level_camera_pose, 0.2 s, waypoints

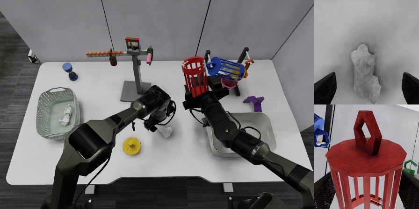R 134 594 380, -22 34 91, -94 16 -29, 71. L 8 788 334, 5 100 7, 67 -8 74, 79. Camera 857, 0 89 46, 100 0 0
R533649345478534591406516471071 L502697333505600507567492574079

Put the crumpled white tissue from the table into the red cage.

R533649345478534591406516471031 L501702333501600502563498578080
